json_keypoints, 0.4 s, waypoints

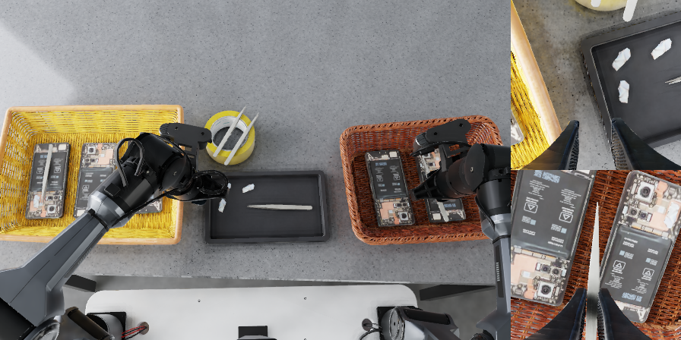R 246 -344 105, 20 -3 -98, 29 -95 9, 8. L 249 101 100, 14 -10 -99, -27 -96 6, 24. Camera -1 4 861, 35 -2 -94, -2 -100 1
{"right": {"points": [222.7, -340.0, 222.7, 242.3, -330.5, 103.9, 250.3, -357.0, 106.3]}, "left": {"points": [232.3, 112.7, 217.9, 242.9, 79.9, 100.9, 254.5, 121.9, 98.3]}}

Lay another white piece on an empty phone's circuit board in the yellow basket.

{"right": {"points": [251.6, -387.0, 201.2, 264.6, -380.7, 81.5, 266.6, -402.1, 82.6]}, "left": {"points": [236.5, 70.9, 187.2, 237.2, 43.8, 68.2, 249.8, 86.4, 66.9]}}
